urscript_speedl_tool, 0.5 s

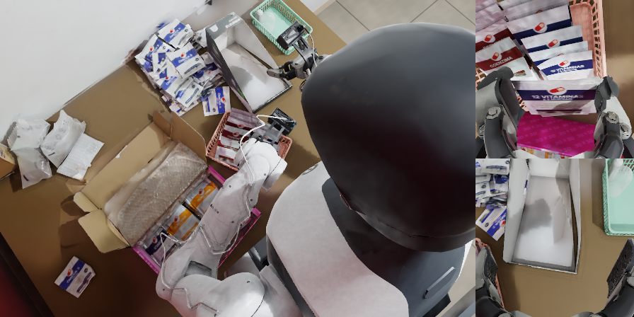R 128 931 551, -59 58 57, 71 3 70, 120. L 78 1007 295, 12 91 39, 80 14 -59, 79. Camera 1125, 0 96 26, 100 0 0

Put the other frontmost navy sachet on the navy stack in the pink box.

speedl(in_tool([0.000, 0.000, 0.000, 0.00, 0.00, 0.00]), a=5) # right
rq_move(0) # right
speedl(in_tool([-0.204, -0.056, -0.137, -0.03, -0.33, 0.04]), a=5) # left
rq_move(108) # left
